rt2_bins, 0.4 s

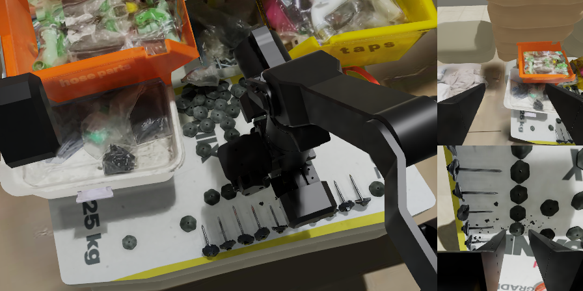R 292 -148 20, -5 -1 -100, 100 2 -5, 31. L 349 165 328, 75 -1 -66, -3 -100 -2, 86. Camera 104 5 739, 33 -11 -94, -31 -95 0

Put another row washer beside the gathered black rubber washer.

0 128 129 123 128 128 128 162 128 128 128 128 128 128 0
